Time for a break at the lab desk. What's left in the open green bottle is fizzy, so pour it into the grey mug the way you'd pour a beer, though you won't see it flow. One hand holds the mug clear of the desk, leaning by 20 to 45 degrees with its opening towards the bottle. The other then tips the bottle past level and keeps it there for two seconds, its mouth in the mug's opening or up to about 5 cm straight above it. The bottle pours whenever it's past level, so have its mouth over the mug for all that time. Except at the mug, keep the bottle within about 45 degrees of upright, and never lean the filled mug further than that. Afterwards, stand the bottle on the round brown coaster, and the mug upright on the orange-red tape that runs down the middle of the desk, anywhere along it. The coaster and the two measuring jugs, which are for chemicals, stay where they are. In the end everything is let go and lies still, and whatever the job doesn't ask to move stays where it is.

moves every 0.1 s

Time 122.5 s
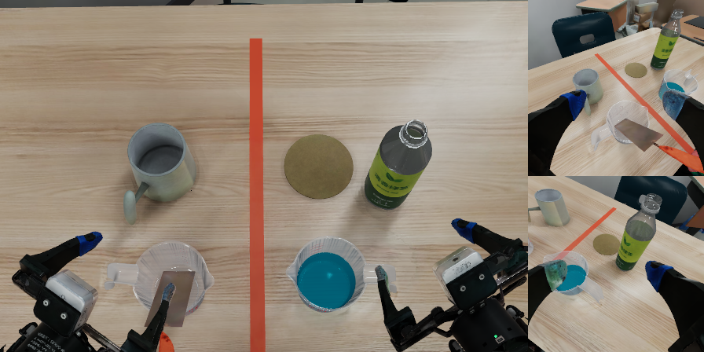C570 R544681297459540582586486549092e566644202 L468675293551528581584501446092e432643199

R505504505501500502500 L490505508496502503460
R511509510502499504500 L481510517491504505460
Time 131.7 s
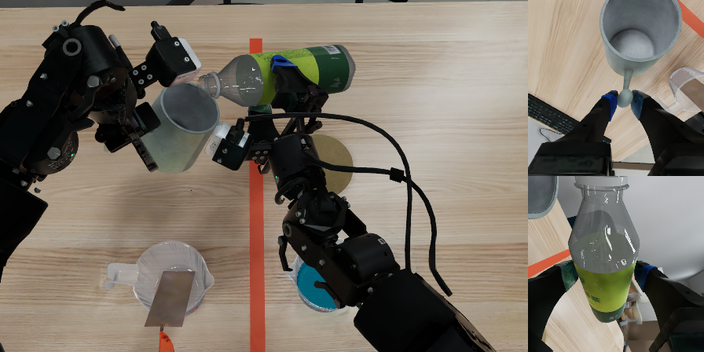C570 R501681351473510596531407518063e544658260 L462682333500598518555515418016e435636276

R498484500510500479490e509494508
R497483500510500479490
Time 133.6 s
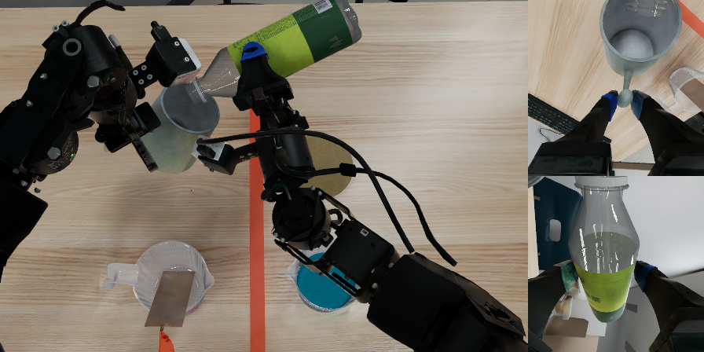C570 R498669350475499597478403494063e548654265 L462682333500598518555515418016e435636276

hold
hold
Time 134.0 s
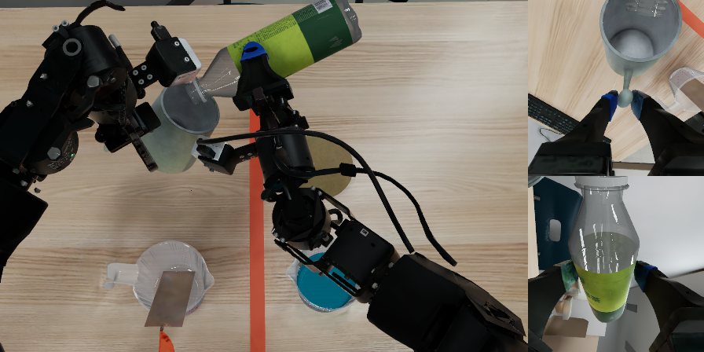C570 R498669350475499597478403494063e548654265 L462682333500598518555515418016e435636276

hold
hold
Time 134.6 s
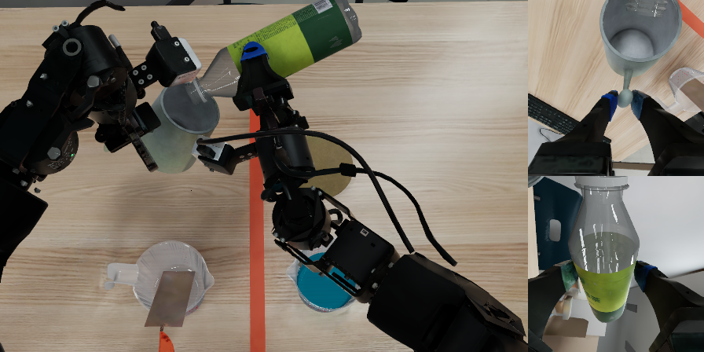C570 R498669350475499597478403494063e548654265 L462682333500598518555515418016e435636276

hold
hold
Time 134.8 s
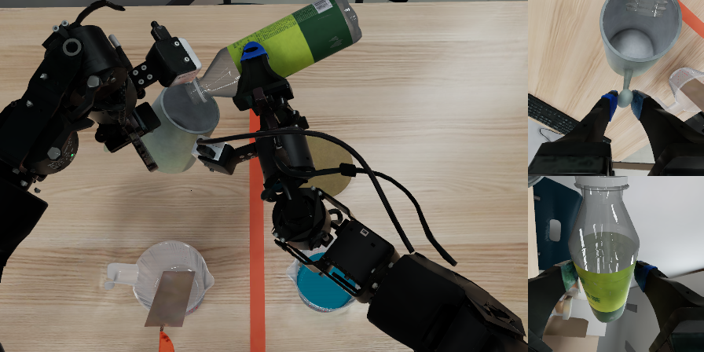C570 R498669350475499597478403494063e548654265 L462682333500598518555515418016e435636276

hold
R501504501497500506490
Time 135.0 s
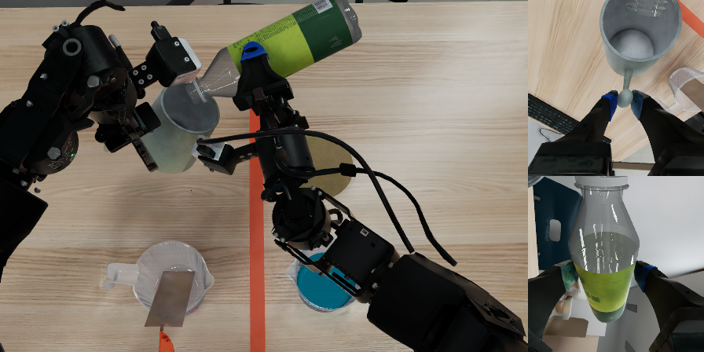C570 R498669350475499597479402494063e548654265 L462682333500598518555515418016e435636276

R503508501495501511490
R504513502492501517490
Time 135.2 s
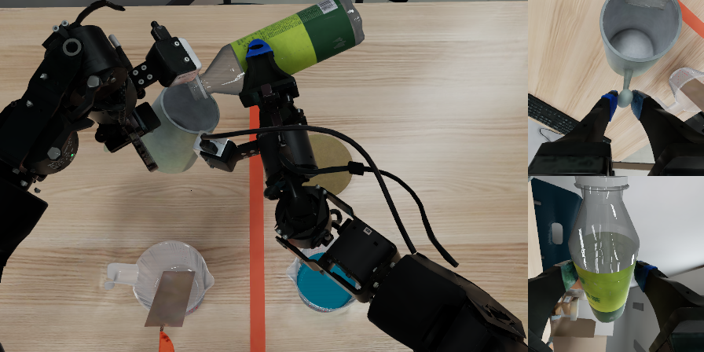C570 R500670350476500597488401497063e548655264 L462682333500598518555515418016e435636276

R503519501490500521490 Le494489503
R502518501490500523490 Le493486503
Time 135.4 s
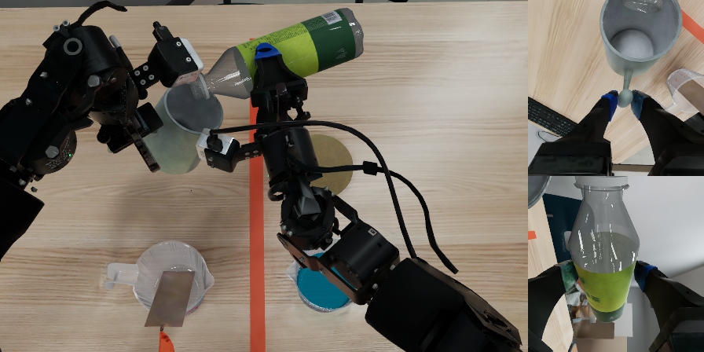C570 R500673351475503597503400504063e547656263 L463682332501598518555515418016e434635276

R502518501490500523490 L496499501
R502517501490500522490
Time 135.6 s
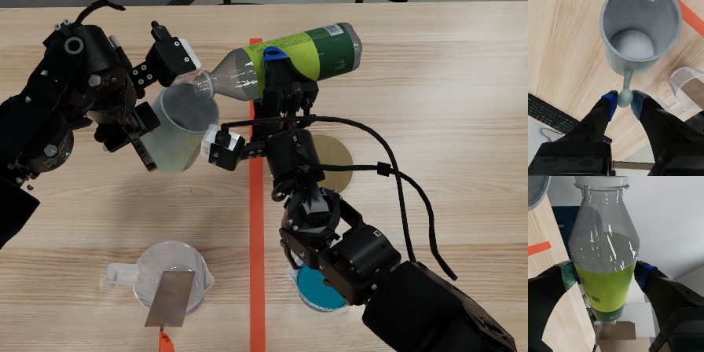C570 R501676351474506596519402511063e546657262 L462681333500598518555515418016e433633276

R502516501490500522490
R501514500490500523490 Le495485503
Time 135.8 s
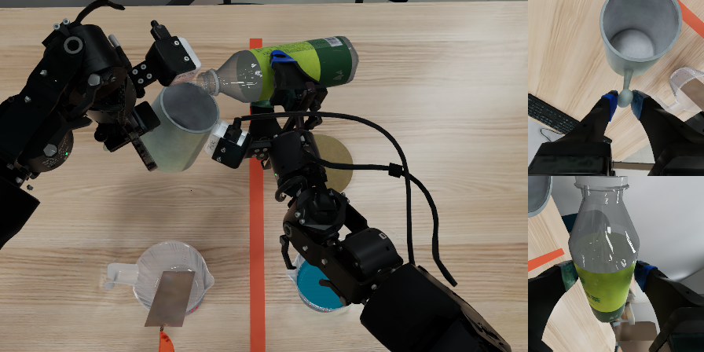C570 R502679352473509596533408518063e545657261 L463682333501598518555515418016e433633277

R500513500490500523490 Le494483504
R498513499490500523490 L496499501
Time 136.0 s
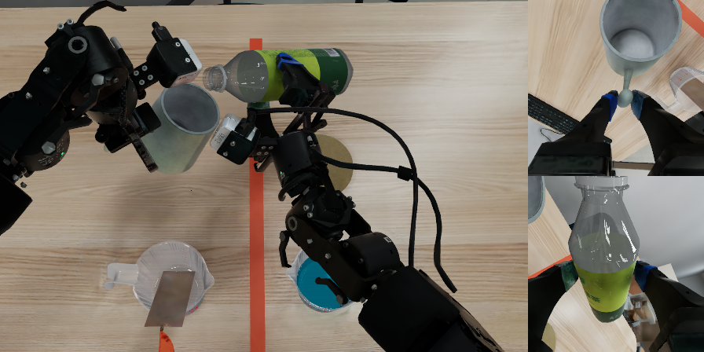C570 R502681352471511595548416524063e544658260 L462682333500598518555516418016e432630277

R497513499490500523490
R497513498490500523490
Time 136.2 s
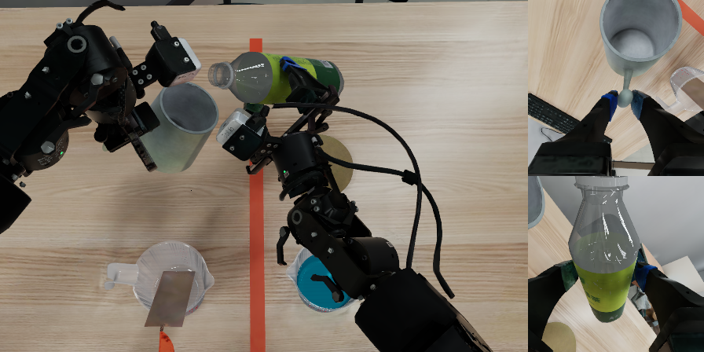C570 R502684352470513594561426530063e543658259 L462681333500598519555516418016e432630277

R499513498490500523490
R509508492490499522490 L505506502501497497490
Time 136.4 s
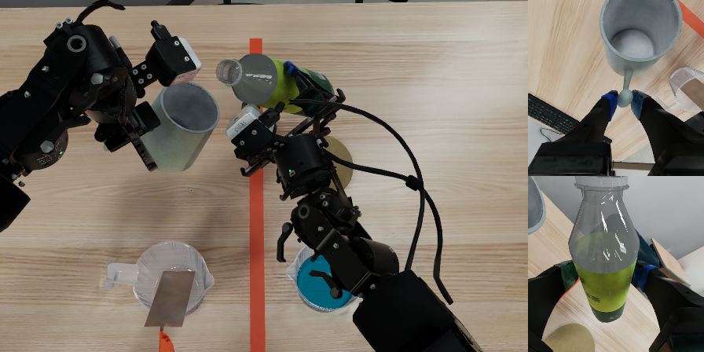C570 R503687351467515593571439535063e543659258 L463681333501598519556516418016e432630277

R518503486490498522490 L510510504503495495490
R524499483491498523490 L520520506506492490490
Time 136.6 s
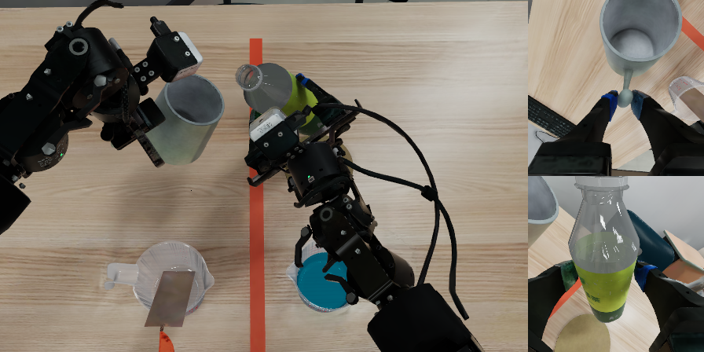C570 R507688348464518591579454541063e546660255 L465683335504597524561516422016e432631277

R524496484491498523490 L528530507508489486490
R521497483491497523490 L534534507508488484490
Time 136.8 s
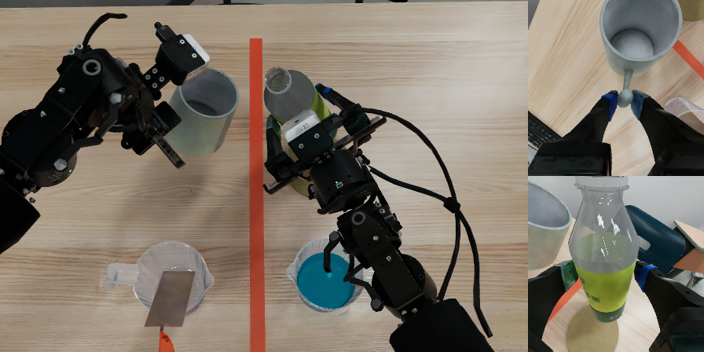C570 R512689345459519589584470545063e550661251 L470688338512594531569515429016e433635275

R523499484492497523490 L534533507508488484490
R519505486493498519490 L533535507508488484490
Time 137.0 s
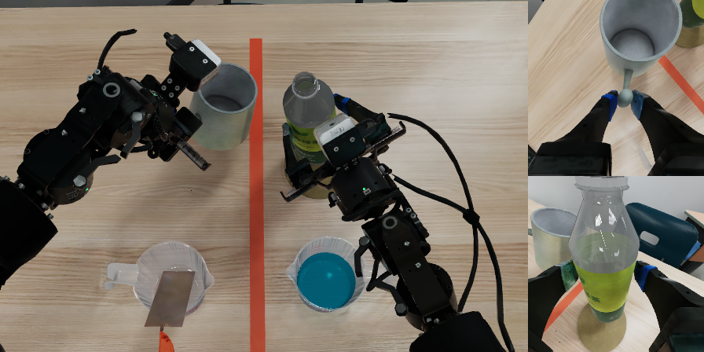C570 R517689342455518587587485548063e553661248 L477694340519590539576512436016e435639274

R516509489494499516490 L533539507508488484490
R510512493496499511490 L525539503506490488490
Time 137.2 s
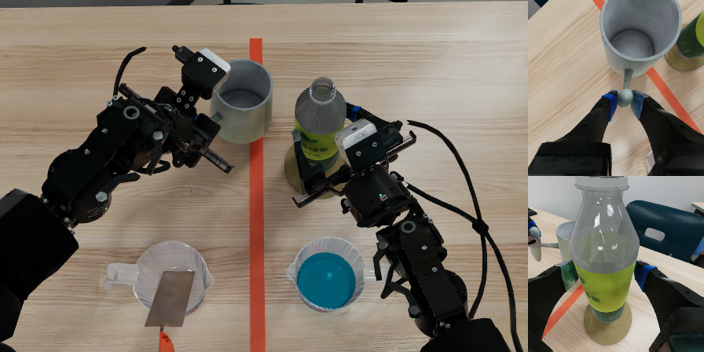C570 R519691340452517586587495549063e555661247 L483701342525585547582507443016e439644273

R507516495497500506490 L518537501504493492490
R504512498499500504490 L509528500501496496490
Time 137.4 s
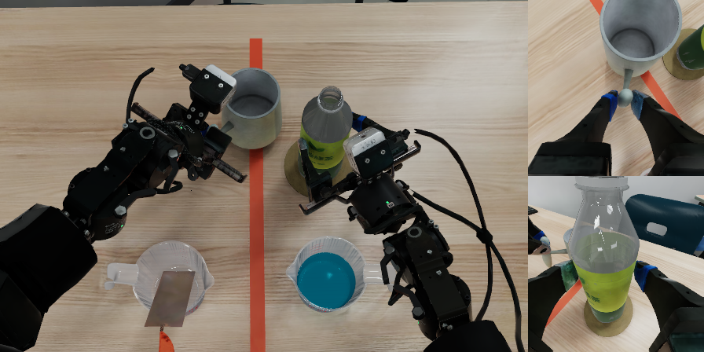C570 R521695339452518586587498549063e555661247 L485708342527583549585504447016e442647272

R501507499500500503490 L505521500
R499503501 L503512500
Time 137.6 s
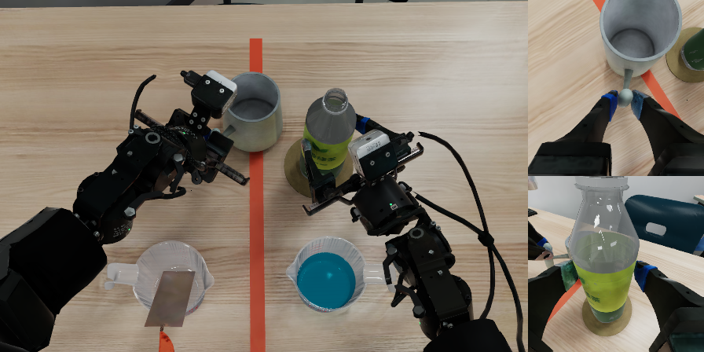C570 R522695339452516586587499549063e554660247 L485711343526583550586504449016e444648272

R497502499 L503508499
R497501499 L503504499
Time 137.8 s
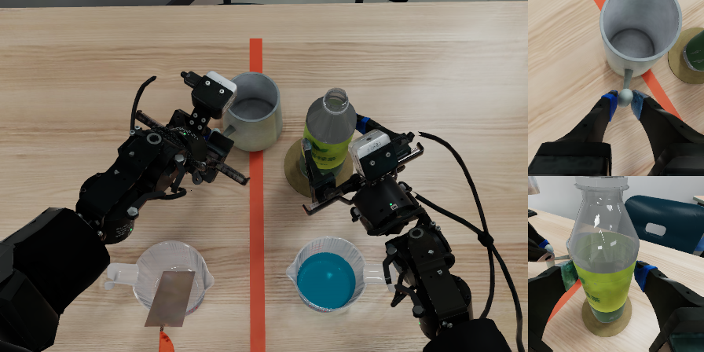C570 R522695339452516586587499549063e554660247 L485712343527582550586504449016e445648272

R497501499 L503502499
R497502499 L503501498
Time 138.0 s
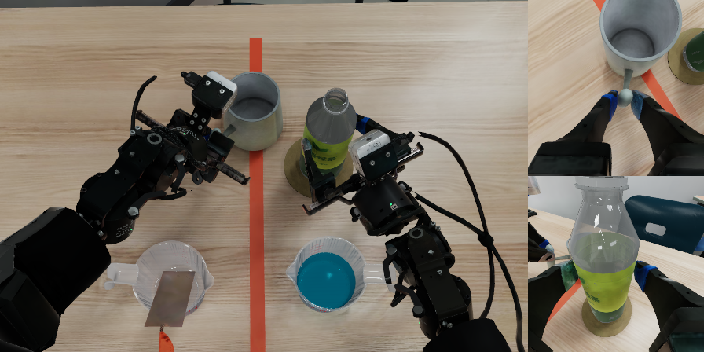C570 R522695339452516586587499549063e554660247 L485712343527582551586504449016e445648272

R497502499 L503501498
R497501499 L503501498
R498502499 L502501498
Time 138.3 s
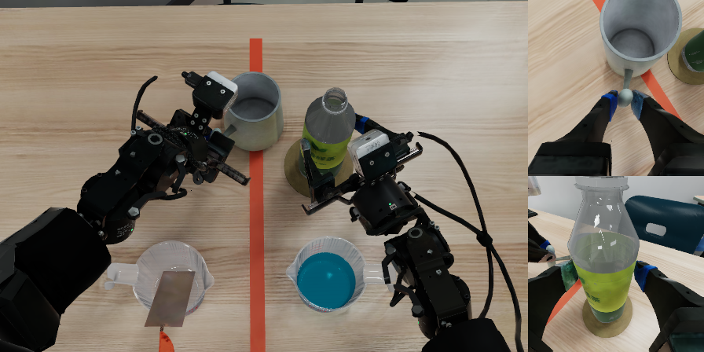C570 R521695339452516586587499549063e554661248 L486712343527582551586504449016e445648272

R499501499 L502501499
R499501499
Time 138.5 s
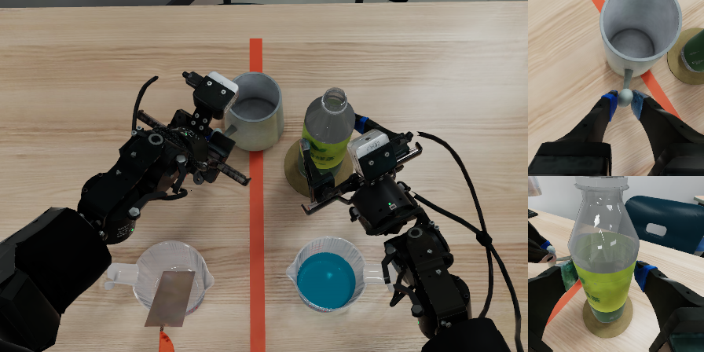C570 R521695339452516586587499549063e554661248 L486712343527582551585504448016e445648272

hold
hold
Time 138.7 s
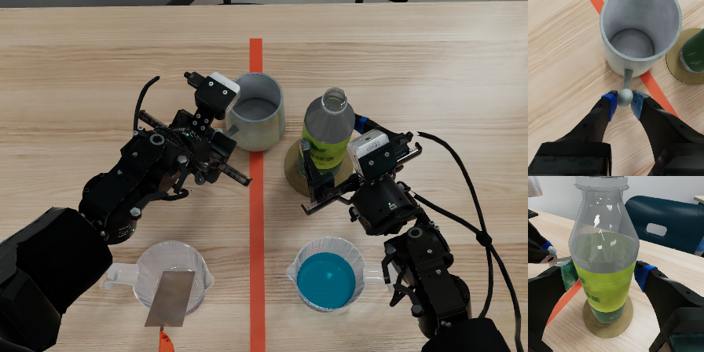C570 R521695339452516586587499549063e554661248 L486712343527582551585504448016e445648272

hold
R500501500500500500530 L500500500501500500540
